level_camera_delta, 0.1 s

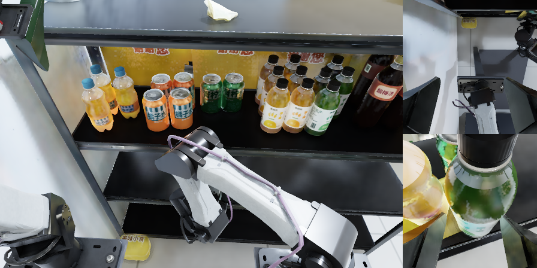R 47 727 451, 38 24 89, 92 0 -39, 71. L -291 182 346, 2 89 46, 100 0 -5, 87. Camera 790, 0 71 71, 100 0 0

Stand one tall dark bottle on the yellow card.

R492484467500501499501 L500500500
